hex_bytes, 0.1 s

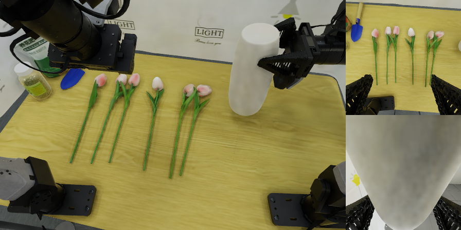R 184 296 361, -99 5 14, -14 -1 -99, 87. L -134 275 300, 6 89 45, 99 1 -14, 94. Camera 544, -2 84 55, 100 3 0

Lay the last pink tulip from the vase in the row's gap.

8708068027FA80E810241800800800800800800004
